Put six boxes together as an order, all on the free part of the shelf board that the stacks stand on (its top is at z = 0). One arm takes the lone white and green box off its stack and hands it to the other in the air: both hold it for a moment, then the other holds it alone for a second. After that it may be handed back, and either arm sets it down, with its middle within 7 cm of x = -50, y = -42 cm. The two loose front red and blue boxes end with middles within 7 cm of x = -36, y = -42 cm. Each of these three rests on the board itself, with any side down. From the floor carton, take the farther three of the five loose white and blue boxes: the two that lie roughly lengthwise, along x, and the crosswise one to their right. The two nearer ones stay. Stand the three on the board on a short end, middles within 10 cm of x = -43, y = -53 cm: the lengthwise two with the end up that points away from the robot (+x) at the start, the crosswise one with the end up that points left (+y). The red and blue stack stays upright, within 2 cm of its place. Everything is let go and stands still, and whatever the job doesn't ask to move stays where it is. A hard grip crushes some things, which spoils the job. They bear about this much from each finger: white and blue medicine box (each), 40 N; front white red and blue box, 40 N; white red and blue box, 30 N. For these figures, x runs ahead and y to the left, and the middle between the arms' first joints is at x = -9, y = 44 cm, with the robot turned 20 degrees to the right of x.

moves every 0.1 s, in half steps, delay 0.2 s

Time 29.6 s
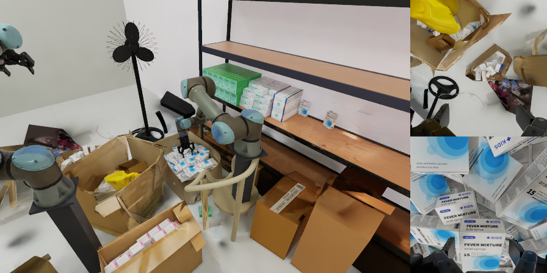C535 R462789581522587455589500545074 L290584483486588546406502467087

R503510493
R503508493
R502506496
R502504496
hold
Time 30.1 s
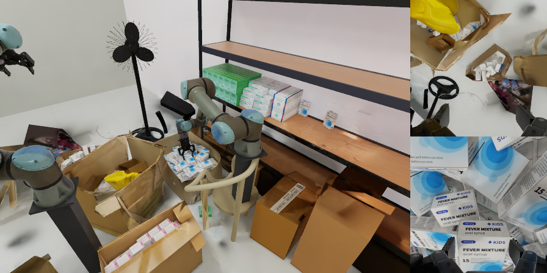C535 R463792579522587455589500545074 L290584483486588546406502467087

hold
R500500500500502500460
R500500500500502500460
R500500500500502500460
R501500502500500500460
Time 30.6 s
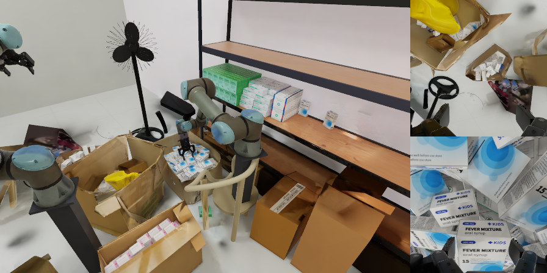C535 R463792579522587455589500545067 L290584483486588546406502467087

R501500502500500500460
R500500500500500500460
R500500500500500500460
hold
hold
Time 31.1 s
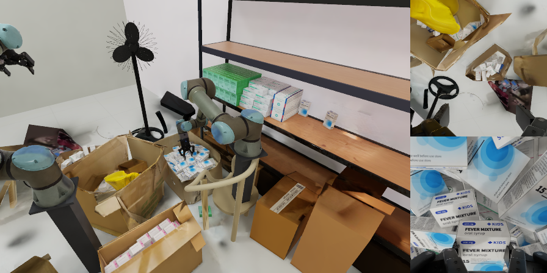C535 R463792579522587455590500545055 L290584483486588546406502467087

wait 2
R500488500
R500476500
R500466500
R499464503
R499464503
R499462503
R499464503
R498470501
